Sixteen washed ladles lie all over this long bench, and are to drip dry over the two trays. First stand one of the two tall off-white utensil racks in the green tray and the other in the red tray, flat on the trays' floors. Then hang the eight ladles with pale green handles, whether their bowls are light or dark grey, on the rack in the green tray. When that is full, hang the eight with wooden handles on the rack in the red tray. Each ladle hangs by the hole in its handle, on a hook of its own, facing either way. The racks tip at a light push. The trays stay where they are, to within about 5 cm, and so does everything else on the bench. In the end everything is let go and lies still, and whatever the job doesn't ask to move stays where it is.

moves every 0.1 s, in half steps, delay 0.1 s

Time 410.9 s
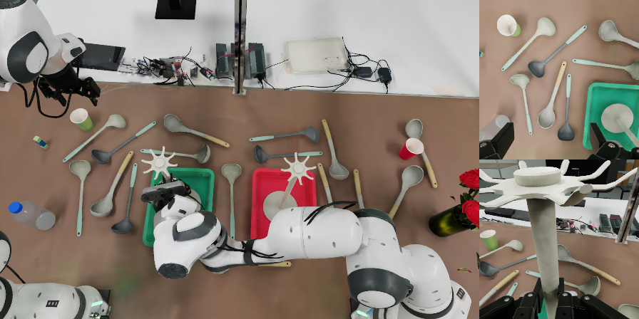C566 R449741342480548585597498523020e578678272 L386706385498600499600502504087e370651270

R506536494
R506524494
R508512493
R508508493
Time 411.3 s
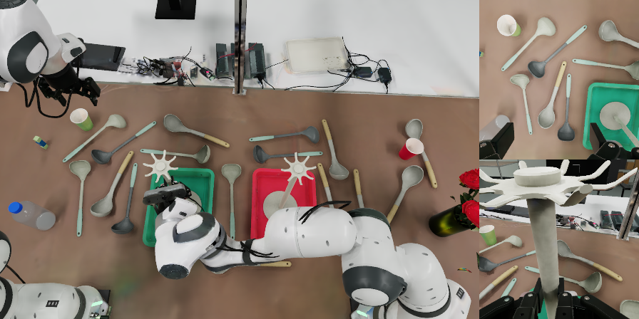C566 R449746342480548585597498524020e577680273 L386706385498600499600502504087e370651270

R510506494
R510506494
R510506494
R510506494
R510506494
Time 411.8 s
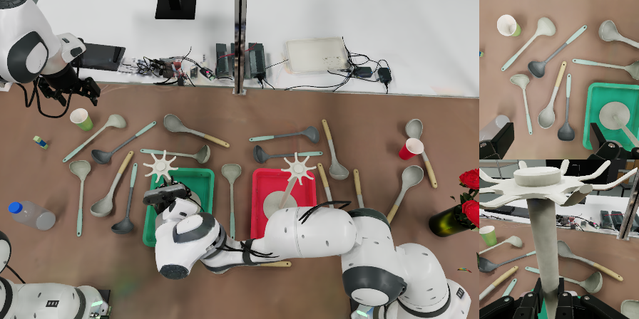C566 R449746342480548586597499523020e577680273 L386706385498600499600502504087e370651270

R510506494
R510506494
R507504495
R505504496
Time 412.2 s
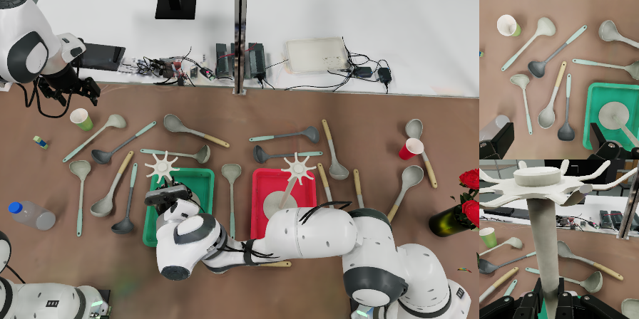C566 R449746342480547586597500523020e577680273 L386706385498600499600502504087e370651270

R505504496
R504504497
R503504499
R502504501
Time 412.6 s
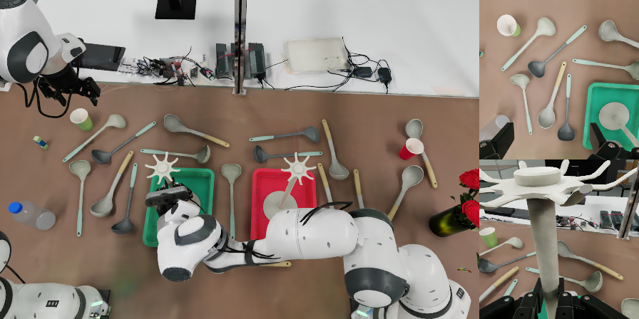C566 R450746341480547586597500523020e577679273 L386706385498600499600502504087e370651270

R502504501
R502504501
R502504501
R502504501
R502504501
R502504501
R502504501
R503504499
R501504498
R501504498
R501504498501500498535 L501508498500500500460
R501504498501500498535 L501514498500500500460
R501504498501500498535 L504548493496500500464
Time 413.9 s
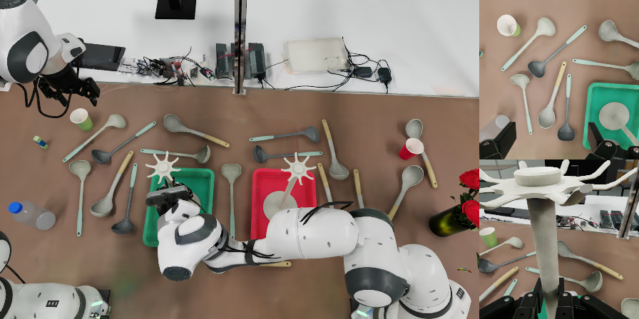C566 R450747341480548586597500523024e578679273 L386706385498600499600502504079e370651270

R497496501500500500526 L507578490494500499474
R501486485498496499516 L513626484489502499483
R506482467496494500507 L518660478488502498493
R519482447484480496500 L521682473486502497500
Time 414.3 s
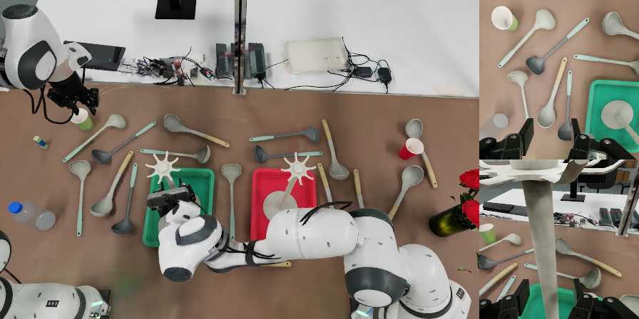C566 R451748340480549585597499523055e578678273 L386716383497600494600503504047e370652270

R532482431472470492500 L523690469484502496500
R557480451464460488500 L525690466487502495500
R580478477461456484500 L525686466487502495500
R599476523465460481492 L524684463487502495500
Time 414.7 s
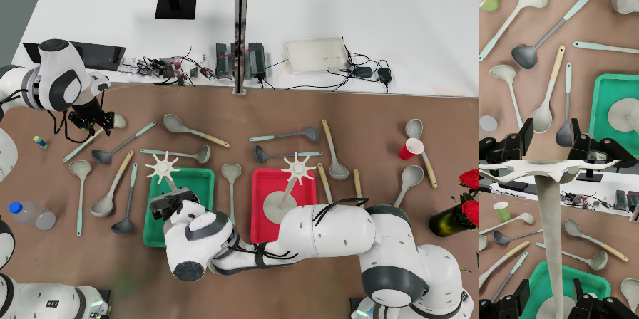C566 R453748331471563572593500537055e586672273 L388745379497599486600503502048e370653274

R611476556467464480492 L524682463487500495500
R610478583473468483493 L523682465488500496500
R605478596476472485500 L523682465491500495500
R599482609481472485500 L522674467491500495500
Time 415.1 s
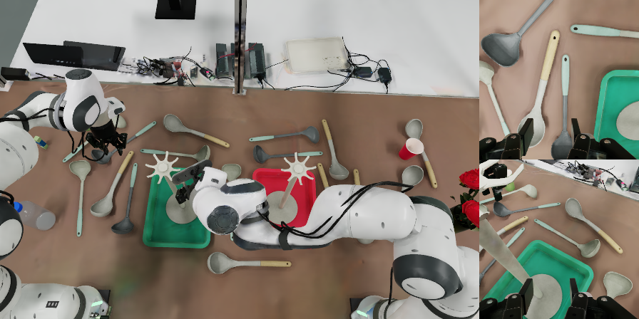C566 R470745341467578553585500552047e601664276 L391772374498598478600502500048e370656282

R591486614481470485500 L521664468492500498500
R584490619482466486500 L519642474494500499500
R576496622481462488500 L515626481
R571508630480458487500 L508596489
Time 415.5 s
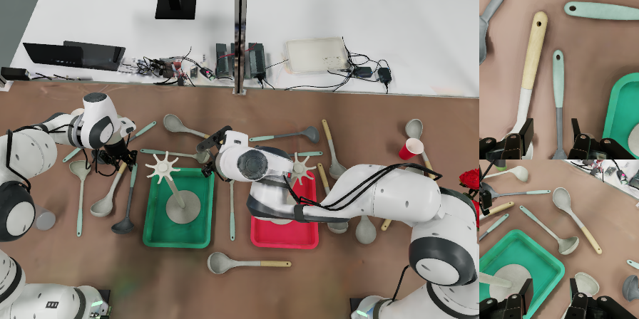C566 R487744360469586540577498564047e611664282 L393797369500596473600500499048e370662292

R567516635480454487500 L504572493499500502500
R569528638481450488500 L498542499
R573538640481446488500 L496524503
R580552635484446492500 L496510507
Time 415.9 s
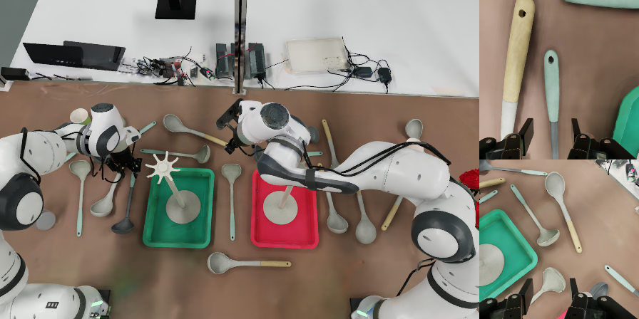C566 R503747379471592527560496580047e618671293 L395808367501596471600499499048e371666297

R586562632487448495500 L496504507
R589578622490452497500 L496504507
R594590613490454497500 L496504507
R591606602493456496500 L496504507
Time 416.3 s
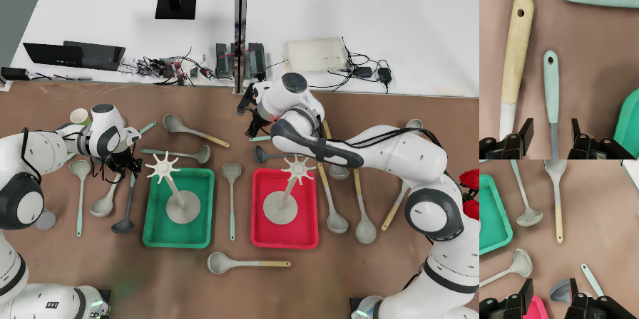C566 R519758398472595514537497593047e623684304 L395808367501596471600499499048e371666298

R587620596493456496500 L496504507
R577640586495458493500 L497504505
R568656581495460488500 L498504504
R551662570499466484500
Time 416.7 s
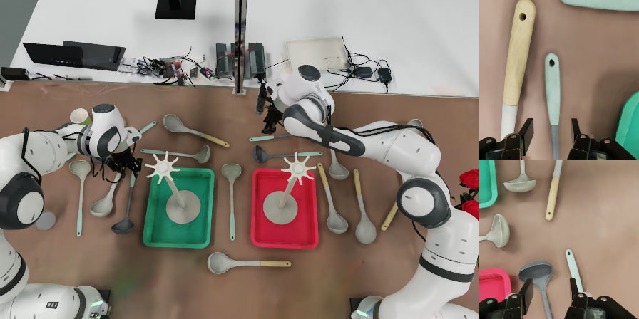C566 R534776409472596504515500599047e625698312 L395809368500596472600500499048e371666298

R536662564501468480500
R520642551503476481500
R515620544502482483500
R512586538503488486500
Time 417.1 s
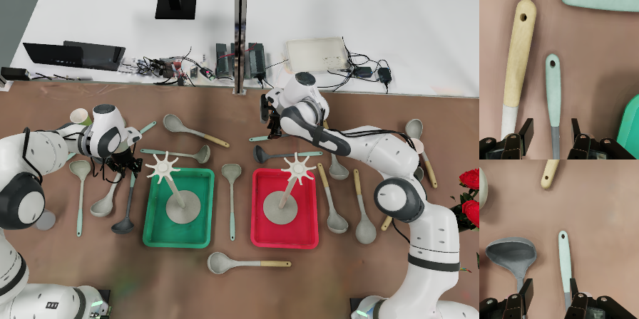C566 R540798415477597498498502600047e619713316 L394809368499596472600501499048e371667298

R514560533504494488500
R516538529505498491500
R518524525505500491500
R518518521505502491500
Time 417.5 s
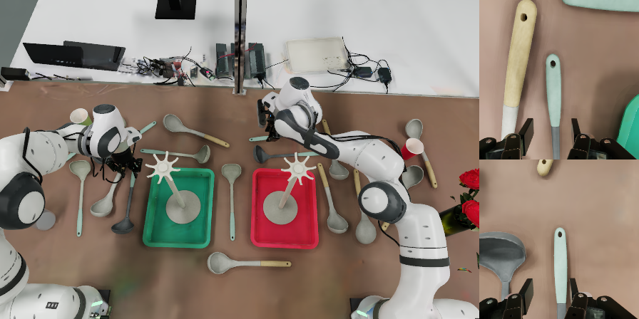C566 R539806417479598497493501600047e613721316 L394809368499596472600501499048e371667298

R518514517503502490500
R515514515503502490500
R516516513503502490500
R516516513503502490500
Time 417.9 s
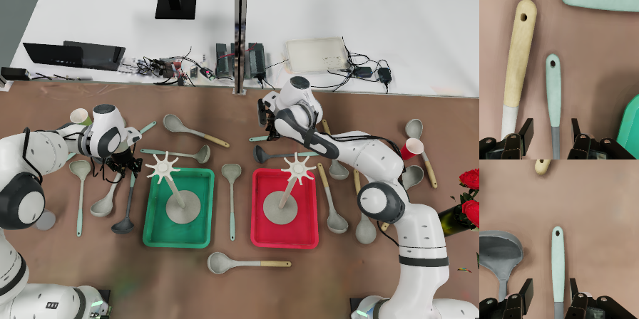C566 R540806418479598498493501600047e612722316 L394809368499596472600501499048e371667298

R513514514504502493500
R510508512
R506500510
R504496505
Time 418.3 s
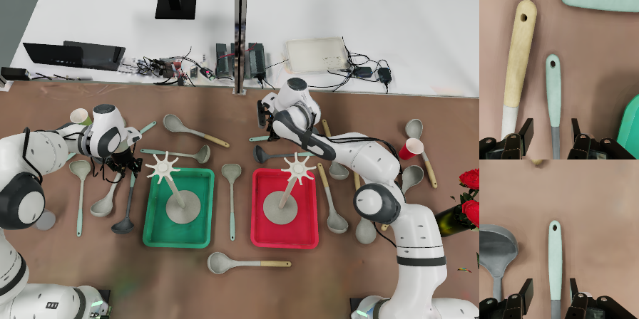C566 R541809419483599499493500600047e610724316 L394809368499596472600501499048e371667298

R504496502
hold
hold
hold
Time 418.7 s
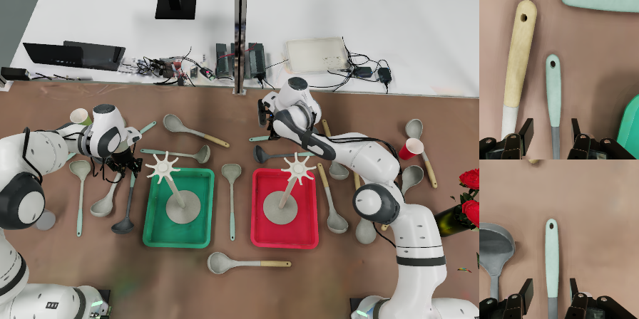C566 R541809420483599499494499600047e610724316 L394809368499596472600501499048e371667298

hold
hold
hold
hold
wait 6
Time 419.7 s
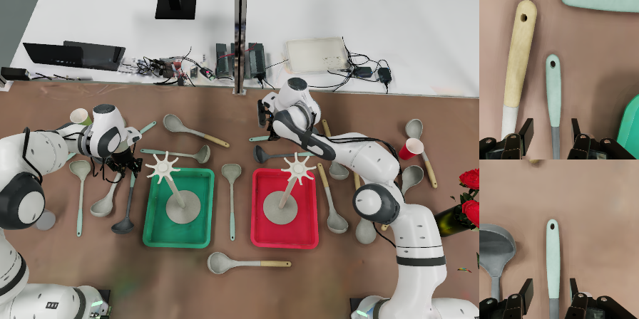C566 R541809419483599499494500600047e610724316 L394809368499596472600501499048e371667298

R502496501
R502496501
hold
hold
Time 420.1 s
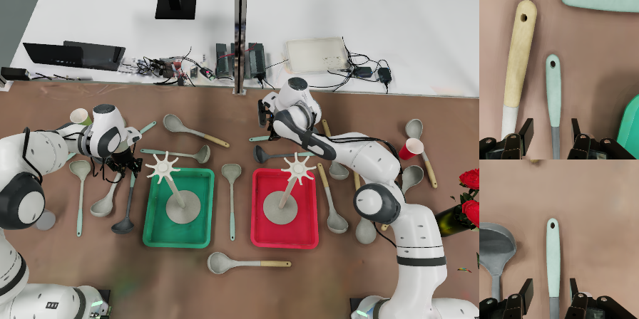C566 R542809419483599499494500600047e610724316 L394809368499596472600501499048e371667298

hold
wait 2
L499516502
L498532504
L498544504
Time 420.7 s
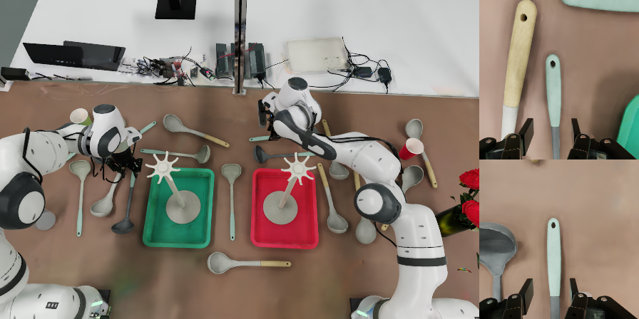C566 R542808419483599499494500600046e611724316 L394809368499596472600501499048e371667299

L499550506
L498544508
L498536508
L499522506
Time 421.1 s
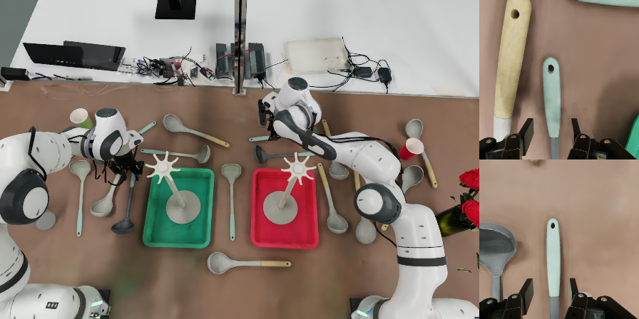C566 R542808419483599499494500600046e611724316 L394815367500596471600500499048e371669301

L500514504
L500506504
L500504504
L497504505
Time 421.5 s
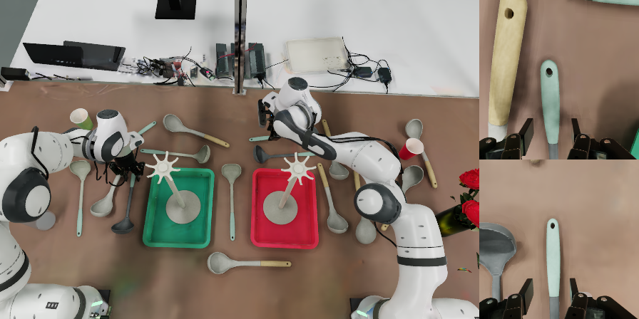C566 R542808419483599499494500600046e611724316 L395817367500596471600500499048e371671303

L497504505
L497504505
L498504504
hold
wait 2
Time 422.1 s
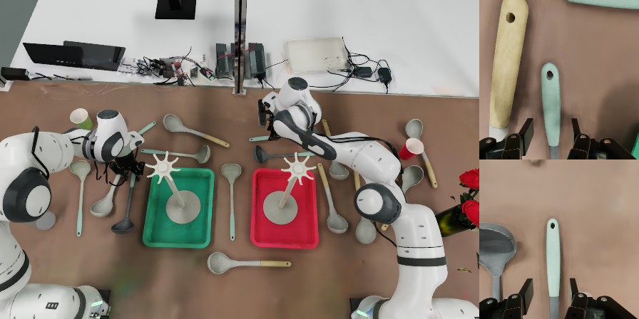C566 R542808419483599499494500600046e611724316 L394818368499596472600500499048e371671303

hold
hold
L498500499500500500460
L500500500500500500460
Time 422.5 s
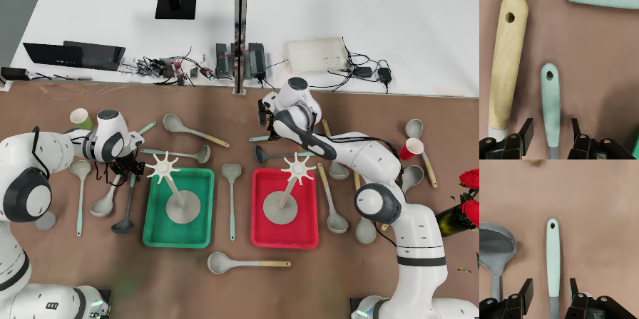C566 R542808419483599499494500600046e611724316 L395818368499596472600501499046e371671303

L500500500500500500460
L500500500500500500466
L500500500500500500475
L500500500500500500481
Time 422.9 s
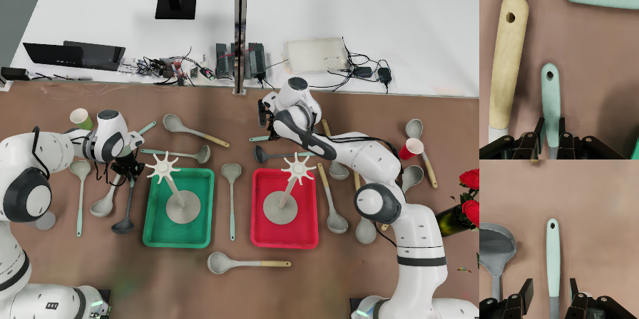C566 R542808419483599499494500600046e611724316 L394818368499596472600501499019e371671303

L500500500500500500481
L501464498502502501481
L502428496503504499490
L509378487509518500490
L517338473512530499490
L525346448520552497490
